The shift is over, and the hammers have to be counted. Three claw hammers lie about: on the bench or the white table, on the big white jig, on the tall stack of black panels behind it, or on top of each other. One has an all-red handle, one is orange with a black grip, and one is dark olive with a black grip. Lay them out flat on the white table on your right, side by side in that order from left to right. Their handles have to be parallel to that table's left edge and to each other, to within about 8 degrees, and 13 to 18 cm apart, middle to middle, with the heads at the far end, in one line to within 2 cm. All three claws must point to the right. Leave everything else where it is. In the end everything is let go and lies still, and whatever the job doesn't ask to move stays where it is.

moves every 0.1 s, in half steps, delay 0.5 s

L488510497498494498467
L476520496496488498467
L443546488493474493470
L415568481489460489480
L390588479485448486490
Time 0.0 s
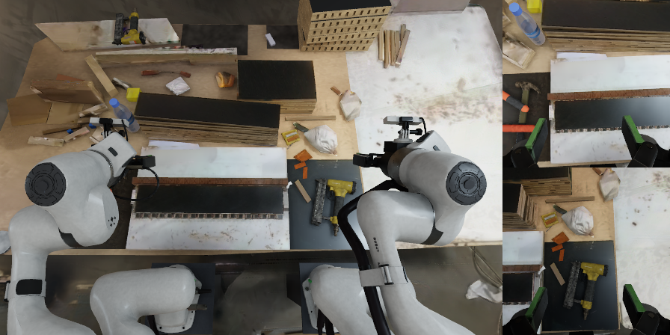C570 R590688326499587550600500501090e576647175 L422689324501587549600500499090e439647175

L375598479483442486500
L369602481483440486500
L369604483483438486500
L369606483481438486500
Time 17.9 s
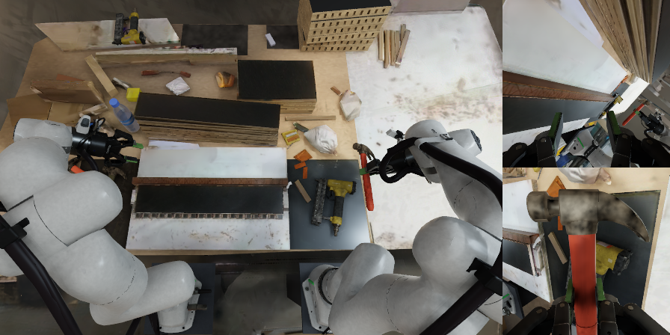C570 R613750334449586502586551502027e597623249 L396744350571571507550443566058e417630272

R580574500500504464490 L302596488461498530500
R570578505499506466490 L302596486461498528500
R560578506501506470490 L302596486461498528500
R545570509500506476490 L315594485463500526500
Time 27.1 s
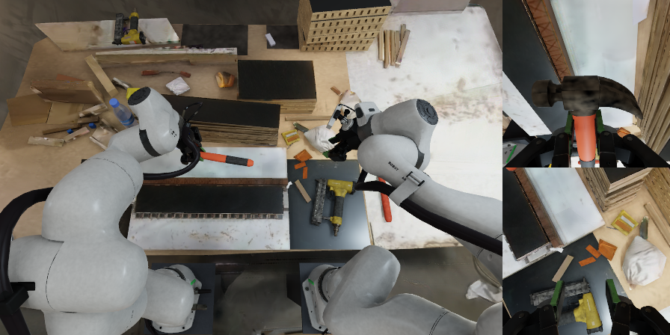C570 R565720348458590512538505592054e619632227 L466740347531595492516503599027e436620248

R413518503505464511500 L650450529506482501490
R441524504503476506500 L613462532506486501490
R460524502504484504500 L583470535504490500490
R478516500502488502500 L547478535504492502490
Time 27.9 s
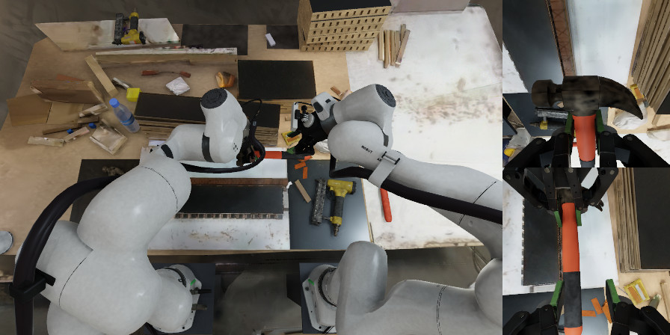C570 R535719349446584502504500600054e622633244 L511732345530595497503502600027e443620248

R492502495500494502500 L510480525506496503490
R492502497 L510482521506496503490
R496502498 L507490515
L503496508
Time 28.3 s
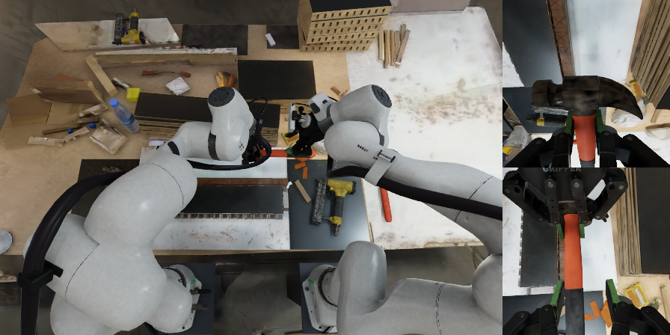C570 R534720350446584502503500600054e621633245 L512732346530595497502503600027e444621250

L500502504
L498504502
L496502502
hold
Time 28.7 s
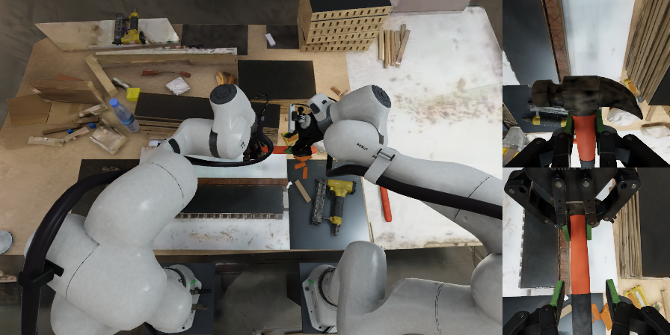C570 R533720349445583501501500600054e620633245 L514729348529596499500501600027e444621250

R498498496
R498498496
R498498496
R498498496
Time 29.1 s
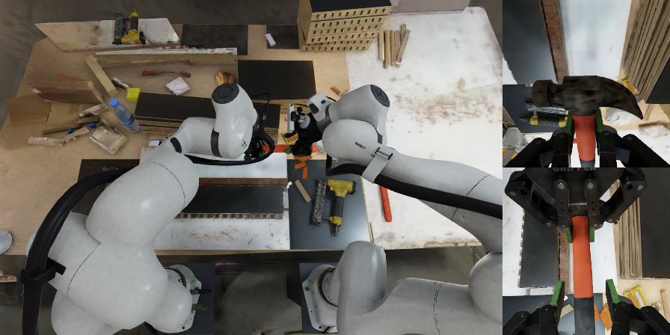C570 R533721350445584501500499600054e619632246 L514729349529596500499500600027e445621251

R500498496
R494514495
R488530497
R480544498
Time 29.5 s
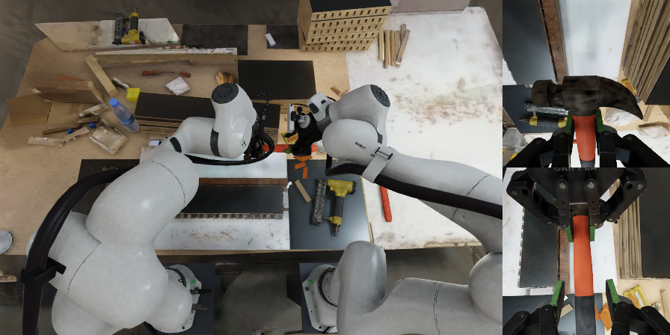C570 R533720350445584501500499600054e619632246 L514729349529596500499500600027e445621251

R476556500
R478550504
R483542504
R491530507
R497522508
R499516508
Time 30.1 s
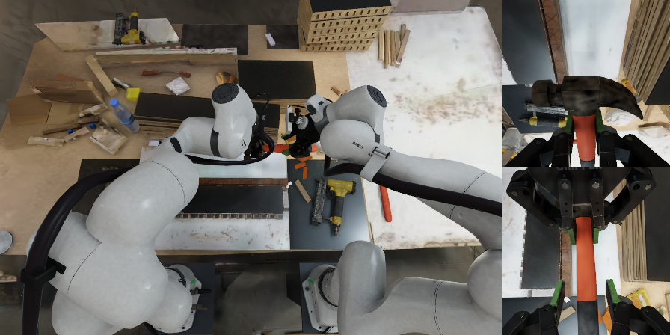C570 R531724348445583498499502600054e619632248 L514729349529596500499500600027e445621251

R499514506
R499514506506500501490
R500514504504500500490
R500510502502500500485
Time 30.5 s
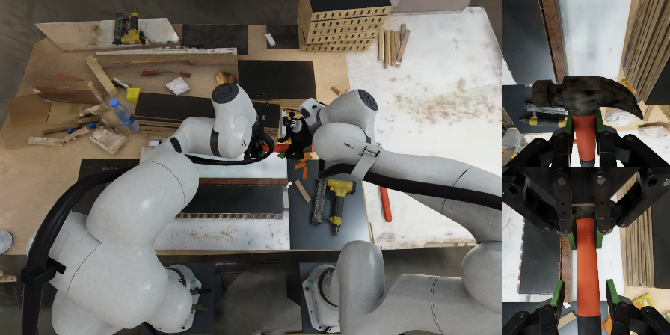C570 R529727348445584498499502600054e617632251 L514729349529596500499500600027e445621251

R500506502500500500493
R498502500500500500460
R498500500500500500464
R500500500500500500467
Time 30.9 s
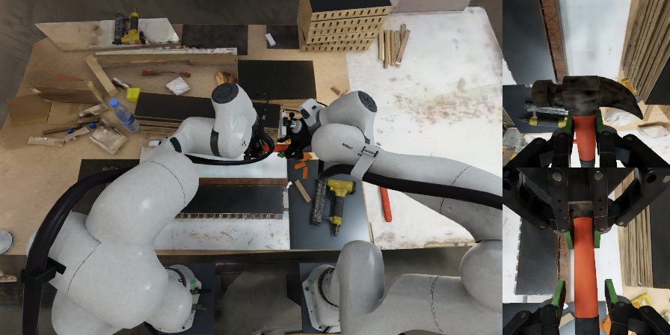C570 R529729349445584499499500600044e617631251 L514729349529596500499500600027e445621251

R500500500500500500472
R500500500500500500472
R500500500500500500472
hold
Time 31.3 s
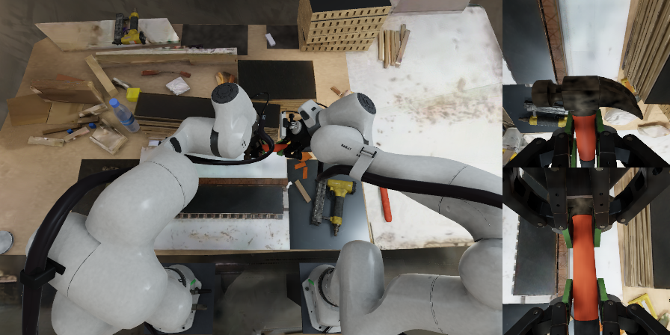C570 R529730349445584500499500600027e617631252 L514729349529596500499500600027e445621251

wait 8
L500500498500502500530
L500500498500502500530
L496486498500502500530
R498494504 L490478497498500500522
R495486508 L472450495496502500512
R495484508 L458424496496504502500
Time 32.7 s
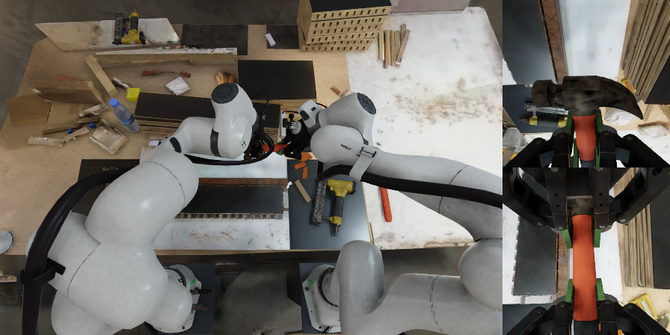C570 R529730349445584500499500600027e617631252 L514729349529596500499500600027e445621250

R495484506 L418428496496518502500
R496484504 L386442494496530502500
R514486503 L360480492494538501500
R532488501 L350510491494542501500
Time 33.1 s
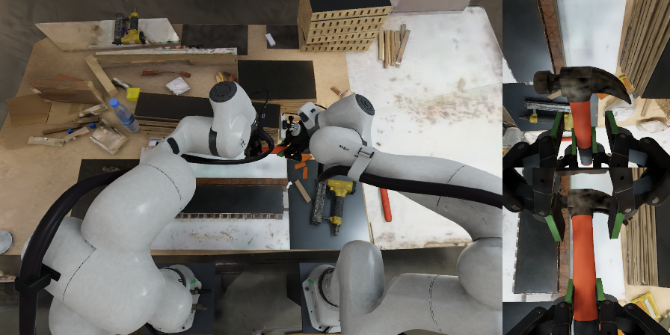C570 R529731348446584499499501600027e616631252 L513724349530595501500498600058e443620247

R583496494500512502490 L350538491494546501500
R628504489498522500490 L355554487494546501500
R661514476498534500490 L359562486494548501500
R675520463498540502490 L361566486494548501500
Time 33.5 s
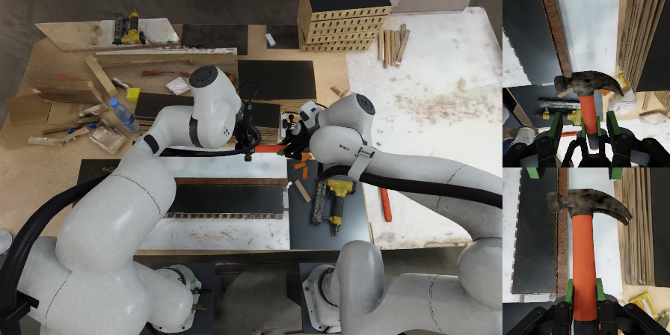C570 R529731349446584500500500600027e616631251 L502713348530595499510498599057e439619242

R672526453498544502490 L363570488494548499500
R664528452498548502490 L364574490492548499500
R657532456498552502490 L364578494492548501500
R653534457498554502490 L364582496492548501500
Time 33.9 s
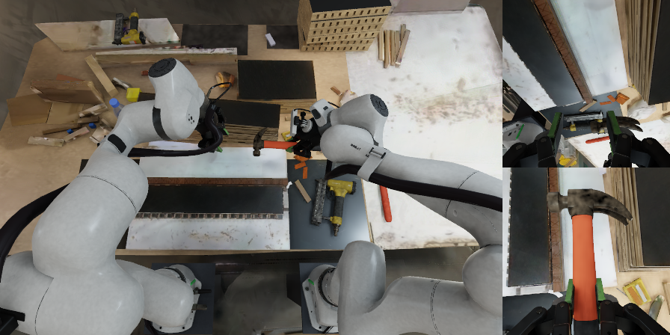C570 R544730352446584507510499599027e619632244 L475716347529595490535499594057e435619240

R651538459498554502490 L364584496492548501500
R653542459498554502490 L363584498492548501500
R653548461498554502490 L361584500490548501500
R655550461498554502490 L361582502490548503500
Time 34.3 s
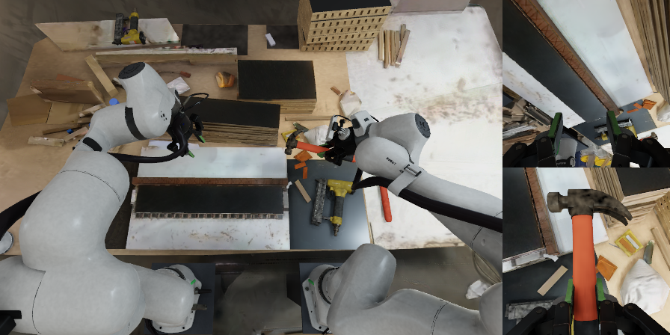C570 R569734348448584517530499595027e622634230 L456722345527595484554499584057e433619242

R655554461498556502490 L359582504490548503500
R655558461496556500490 L359584506490548503500
R657562460494556499490 L359586506492548501500
R657566460492554497490 L357588508492548501500
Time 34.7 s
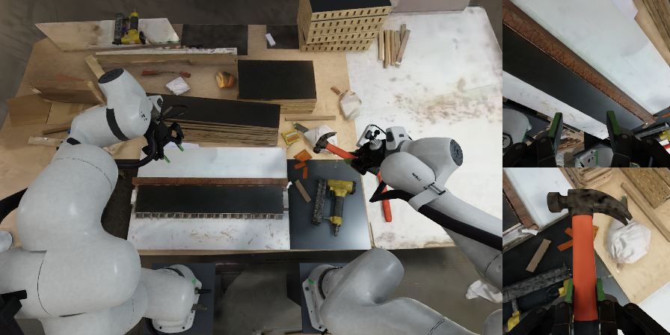C570 R598739344455583532557499582027e621635216 L433733343522595477575499566057e432620249

R661568462492554497490 L354590509494548503500
R664568466492554497490 L352592509494548503500
R664570470494554499490 L350592509494550503500
R661572474494554499490 L350592509494550503500
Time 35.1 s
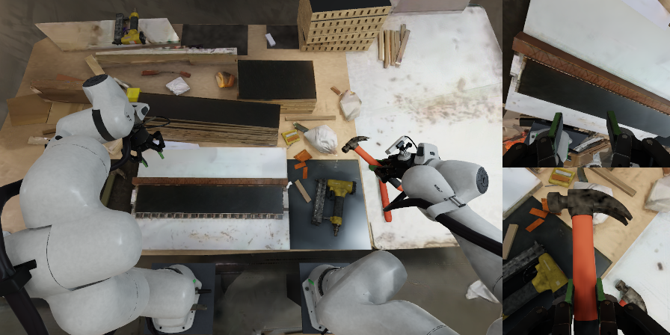C570 R620745340463582543575499566027e620637212 L415741341517594471587499549057e431622257

R659578476494554499490 L349590507492548503500
R657582476494554499490 L351588507492548503500
R635586482496550500490 L363582506492542503500
R616588488498546500490 L377574506494536503500
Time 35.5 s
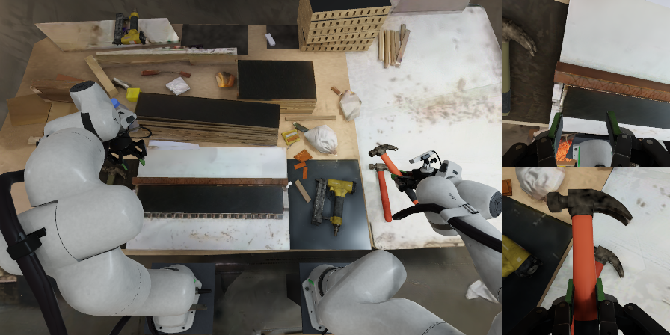C570 R647756333477582552591500541027e623638214 L392752340509594467597499523057e428626269

R577574498500532500490 L405560506494526503500
R550560505502522500490 L429548507494516503500
R531530509502514500490 L455536509494510503500
R525508507502510498490 L471528509496506504500
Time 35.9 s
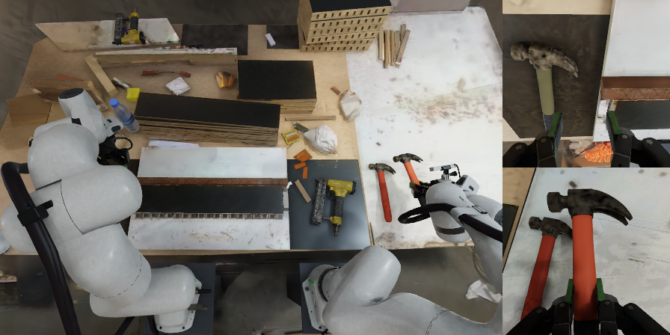C570 R668768329490584554598500518027e630642219 L374761339502594465600499502057e425631277

R524492504500506496490 L481526508496504504500
R522486500500506496490 L485524505496504504500
R520486500498506496490 L488524503496504504500
R518486500498506496490 L488524503496502504500
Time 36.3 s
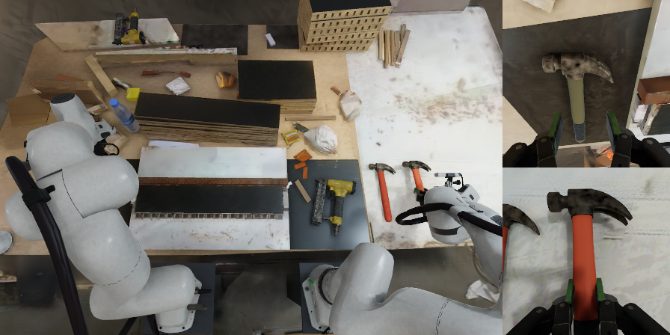C570 R677782327497584554600502503027e638649224 L360767339498594465600498490057e421636283

R514488499 L488522503
R510490497 L490516503
R505494494 L494508501
R503496492
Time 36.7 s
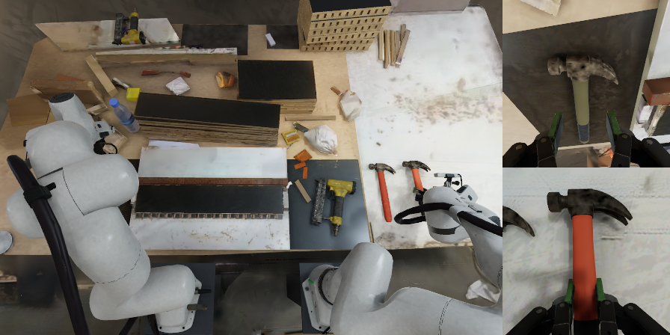C570 R678782328497584555600502502027e640651225 L360767339498594465599499489057e420637284

R501498494
R497500494 L502494500
R494502495 L504496498
R494502495 L504496498
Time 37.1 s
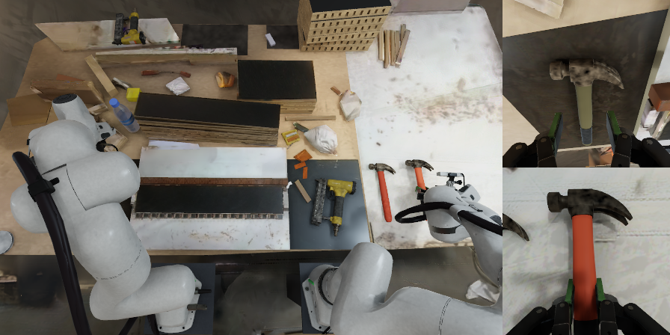C570 R680781329499583555600501500027e640651225 L358770340496593463599499488057e420638287

R494502495 L506496499
R494502497 L506496499
R496500498 L504498496
L504498496
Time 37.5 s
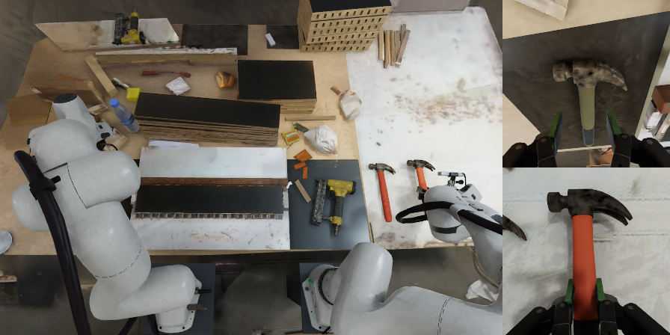C570 R681780328500584555600500499027e639650226 L357770340496593463599500488057e420639287

L504498496
L504498496
L504498496
R502516496 L503516488
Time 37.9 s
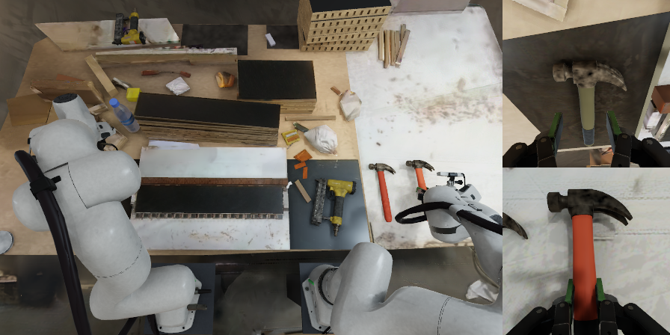C570 R680781328500584554600500500027e639649226 L358770340495593463599500488057e420639287

R505534494 L504532480
R504542496 L503554474
R502542504 L499570472
R503532514 L494574475
R504520519506498499490 L490572479
R506514519506498499490 L489558489
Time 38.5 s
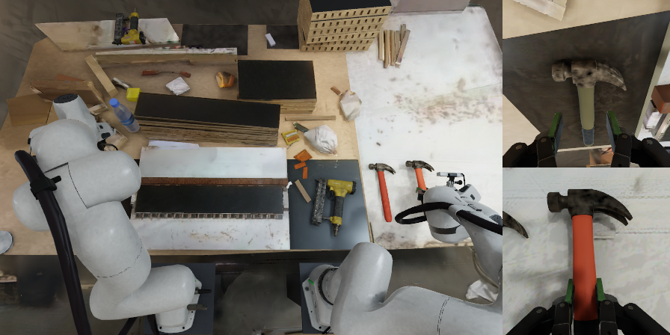C570 R681782327500584553600500500027e639650226 L358771339496593463599500488057e420639288

R510510517506498499490 L490544495
R511510515506498499526 L492530501
R511510515506498499526 L493522505
R509510513504498498526 L495518508502498498493
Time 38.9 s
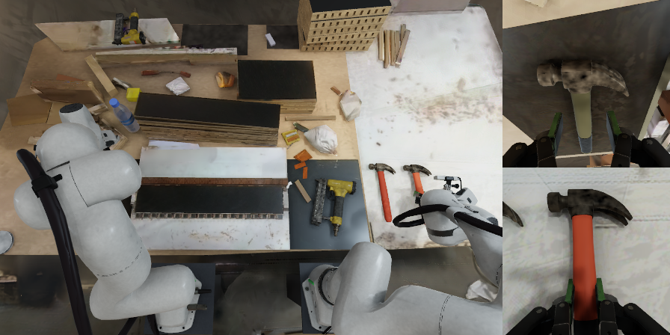C570 R680786325500585552600501499027e640651227 L359779334495592462599500488057e420640289

R501512510504498500519 L495518508502498498493
R496502504502498502510 L497518506502498498488
R494488499 L497516508502498498493
R490452497500496502500 L499510508502498498488
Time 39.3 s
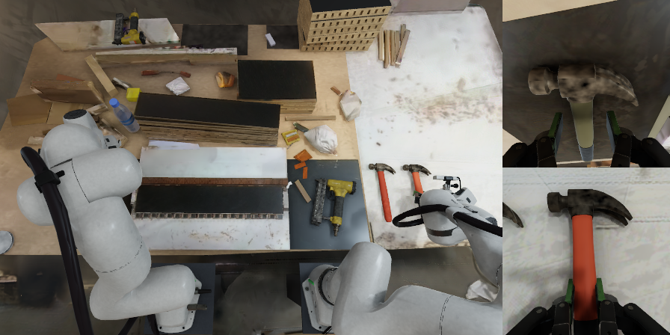C570 R681786326501585553600500499035e641652227 L358783333495592462599501488057e419642290

R484418496498492502500 L499504508500498498493
R454392493496482502500 L501500506500498498460
R425382484492472501500 L501500506500500498463
R392390477488464501500 L502498504500500498466
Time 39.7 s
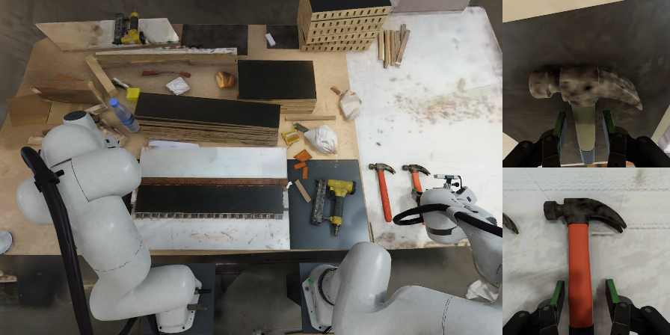C570 R681786328500584555600500500054e642653226 L358784333495593462599501488046e418642291

R370404473484458500500 L500500502500500500472
R356422471484456500500 L502480502500500500472
R352436473482456500500 L502460502500500500472
R348448472482456500500 L528416503500488498490
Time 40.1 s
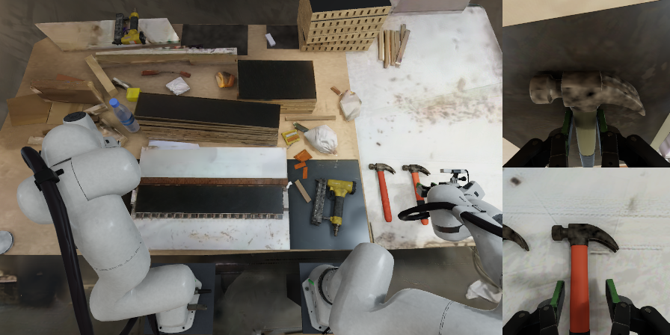C570 R681774333499581559600499504054e638650222 L358785333495593463599500489030e418643291

R346456474484456500500 L554374503498476498490
R346462476484456500500 L602352502498462500490
R345468478484456500500 L642344504500452500490
R343470480486456501500 L675362502500446500490
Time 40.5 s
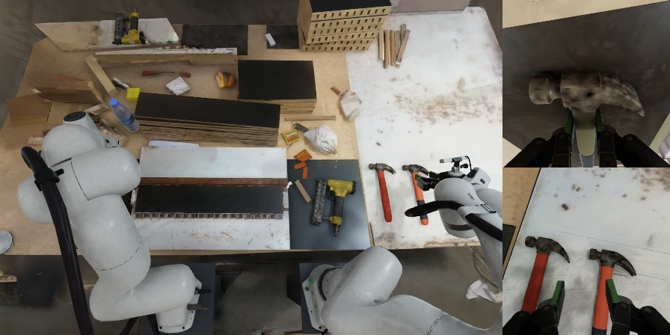C570 R667755336489580558597497523054e627641215 L358785333495593463599500489027e418643291

R339470482486456503500 L692382493500444500490
R337470483487456505500 L696402486498442500490
R337470481487458505500 L695414484498442500490
R337472481487458505500 L693420483498440502490
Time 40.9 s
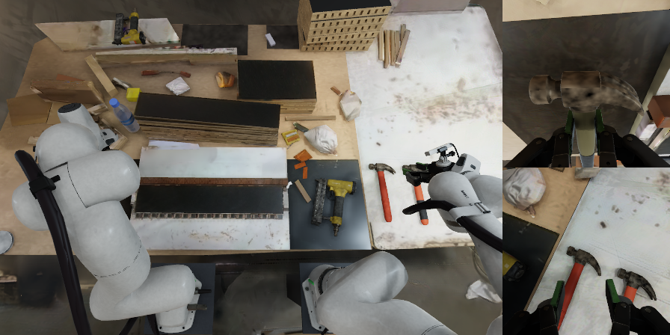C570 R648743338479582553590495543054e618636210 L364774336501593463600500501027e420638286

R337476479487458505500 L691424483498440502490
R337480479485458505500 L691426483498440502490
R335484481483458504500 L691428483498440500490
R333486483483458504500 L691432483498440500490
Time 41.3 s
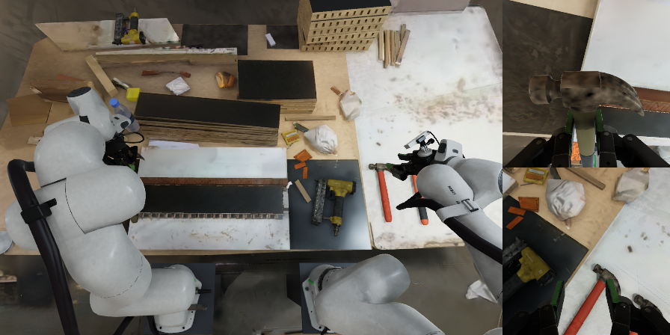C570 R628733341470584546578494562054e614635207 L390760341511593465596499528027e427630276

R335488485481460504500 L688434485498440500490
R337488485482460502500 L686438487500440500490
R340488488480460502500 L684442493502440502490
R340492488480460502500 L682446494502438502490
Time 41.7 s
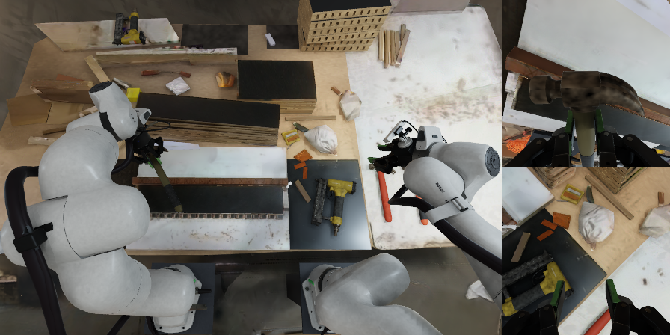C570 R607724344462584539563492577054e615636206 L418752343520593469584500554027e432625267

R344498488478460500500 L682446494502438502490
R346508488478460498500 L679448496504438502490
R348516489479460494500 L677446498504438502490
R354528489481458492500 L677446500504438500490
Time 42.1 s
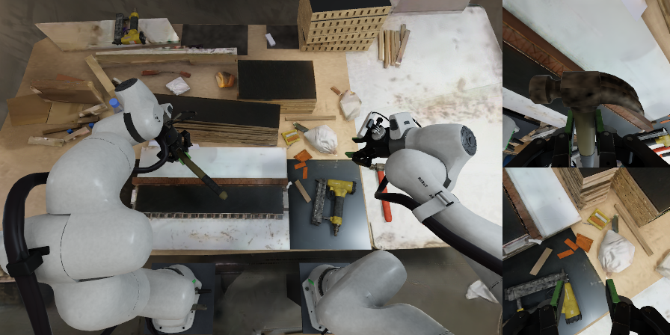C570 R585718347456584531544491589054e619636211 L447745345529592474565501576027e435622259

R360538490481460492500 L675444502502438500490
R383552488481464492500 L659444502502444500490
R407564487481470490500 L644444507502448500490
R439568484483480490500 L608448509504462498490
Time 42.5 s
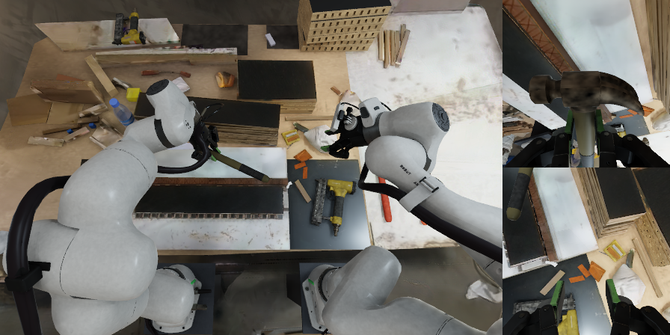C570 R559711350449584519524492597054e621634223 L480739347535593485537501593027e439621253

R462566482485488492500 L577456512504474498490
R482556480485494492500 L541468512504484498490
R492546479486496495500 L519478512502488498490
R496540479488498495500 L509482513504490500490
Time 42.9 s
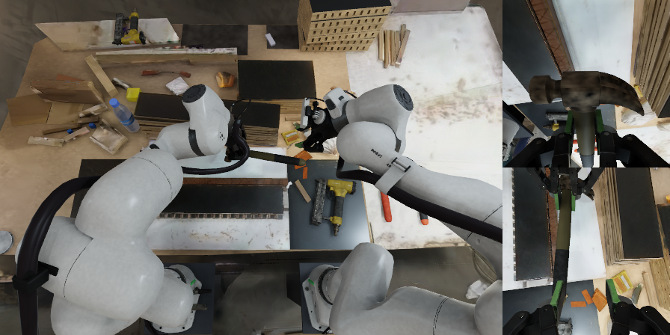C570 R538712351447584509506493600054e618631236 L505734347536593494511502599027e443621251

R496538478488498497500 L507484511504492500490
R496538478488498497500 L507484511504494500490
R494538475486498497500 L507484509504494500490
R496534478488498497500 L505484507
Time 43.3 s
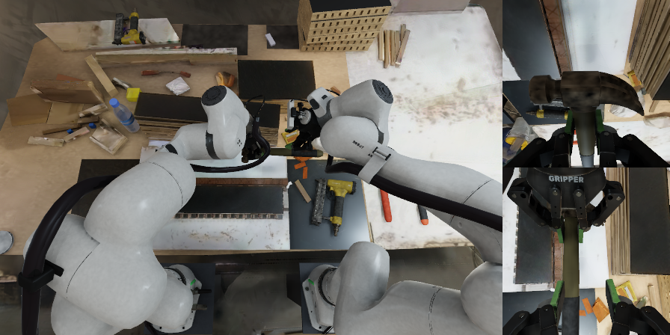C570 R534715352448586505501495600054e614629242 L514730347537593497503502600027e444621250

R496526479490498495500 L504488502
R500516484494498497500 L498492500
R501506490 L494496499
R501498494 L492498497
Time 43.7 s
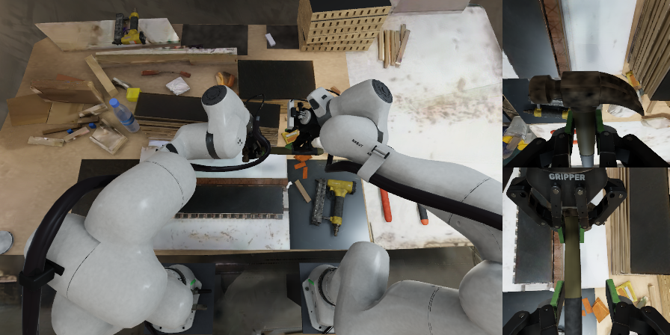C570 R534716352448586504501495600054e613628243 L515730348537593498501502600027e444621251

R500496496 L492498497
R500494498 L494498495
R500494498 L496498496
R500494498 L499500494
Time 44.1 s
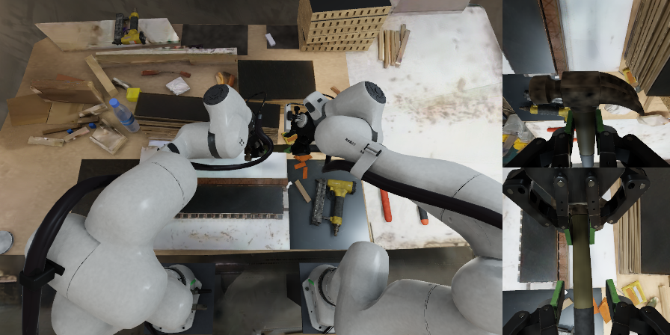C570 R534721349451587500500500600054e611627244 L516729349538593500499501600027e444621251

R500494498 L499500494
R502496498 L497502494
L496502496
L498502496
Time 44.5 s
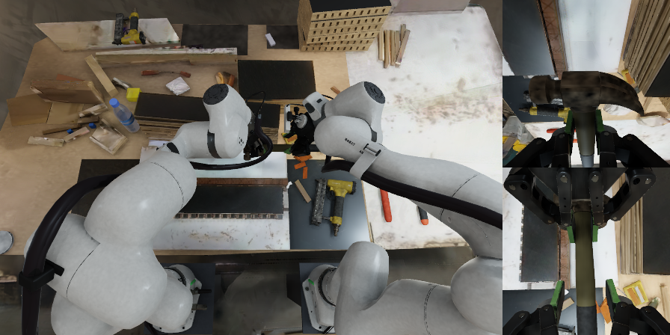C570 R534721349451587500500500600054e610627244 L515728349537593500499500600027e444621250

hold
hold
hold
hold
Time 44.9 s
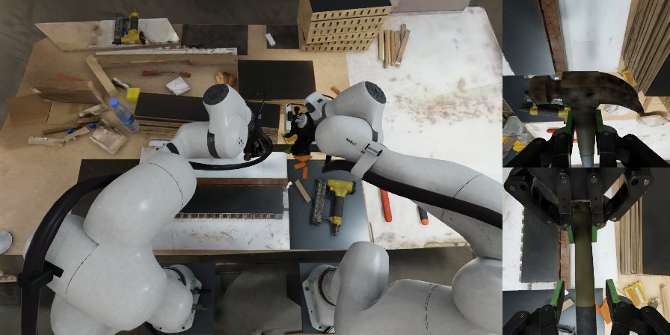C570 R534720349450586500500500600054e611627244 L515728349537593500499500600027e444621250

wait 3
R492514499
R484530496
R476542498
R469550505
R471544511
R478536516
R486524517
